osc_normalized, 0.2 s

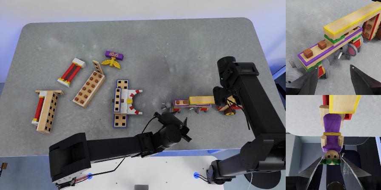R 294 -434 178, -1 -71 -71, 100 0 -1, 23. L 231 -167 114, 68 -59 -43, -65 -76 0, 44. Camera 5 -8 847, 41 0 -91, -1 -100 0

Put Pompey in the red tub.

[0.048, -0.002, -0.043, 0.011, 0.010, -0.002, 0.99, 0.000, 0.000, 0.000, 0.000, 0.000, 0.000, -0.02]
